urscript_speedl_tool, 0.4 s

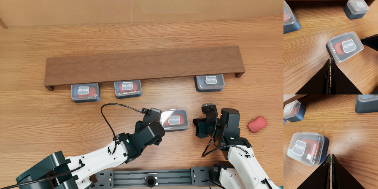R 224 870 205, -43 75 51, 90 34 26, 0. L 50 834 181, 40 75 53, 91 -23 -35, 0. Camera 903, -1 94 35, 100 1 0

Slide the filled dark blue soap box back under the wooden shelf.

speedl(in_tool([0.001, 0.001, 0.001, -0.01, 0.01, 0.00]), a=5) # right
rq_move(255) # right
speedl(in_tool([-0.037, -0.006, 0.044, 0.14, 0.07, -0.34]), a=5) # left
rq_move(255) # left
